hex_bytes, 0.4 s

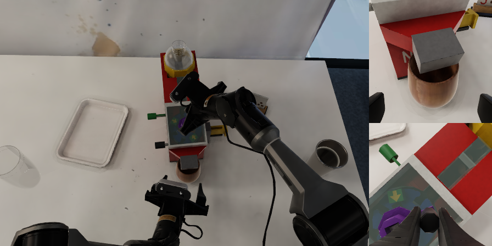R 26 634 414, -35 80 49, 63 -18 76, 16. L 3 761 246, 20 50 84, 97 0 -24, 92. Camera 854, 1 86 50, 100 -1 0

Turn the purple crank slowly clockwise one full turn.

79F8157D0800800800E48800800800800800800139
